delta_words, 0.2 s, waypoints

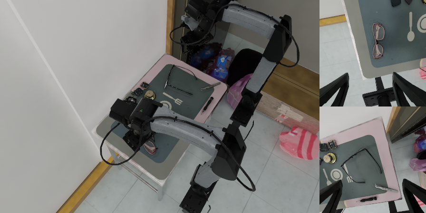R 147 770 779, -27 95 14, 77 12 63, 98. L -60 795 347, -7 99 16, 72 -6 70, 74. Camera 970, 0 86 52, 100 0 0

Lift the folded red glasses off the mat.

R left 24 down 37 near 2 tipnear 5 cw 8 tipright 2 L right 7 down 39 away 13 tipnear 2 cw 6 tipright 5 close 6
